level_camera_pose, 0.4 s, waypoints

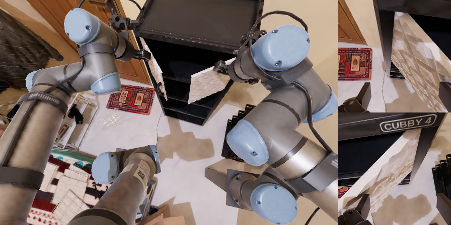R 205 478 316, 7 90 43, 92 11 -39, 88. L -175 478 430, 15 87 46, 98 -7 -19, 87. Camera 1605, -8 94 33, 100 8 0
R551620329507590543592511461088 L456620357515587546598493481087

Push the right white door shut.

R549619334511587547591511459088 L463619361514586549598494483088
